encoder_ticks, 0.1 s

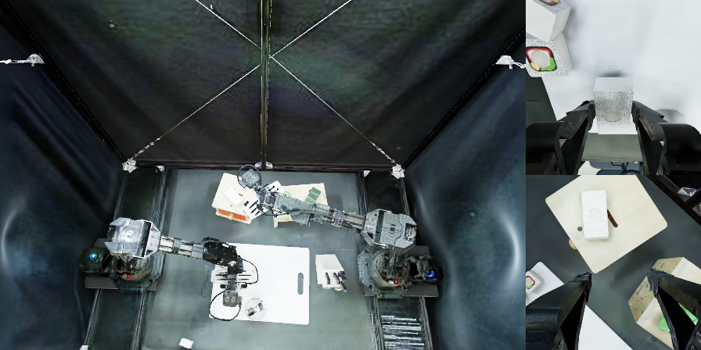R joints -17 14 -8 -18 56 36, 201 25 211, 38 37 -85, 70 -72 0, 56. L joints -2 16 20 -23 55 100, -77 89 43, -34 1 -94, 2 -100 -2, 36. Camera -206 -7 1256, 44 1 -90, 2 -100 1
1855,2212,1954,1844,2683,2461,56,2029,2225,2277,1782,2677,3183,36

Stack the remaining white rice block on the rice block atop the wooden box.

1876,2137,2045,1830,2673,2487,57,2081,2186,2271,1790,2712,3163,24
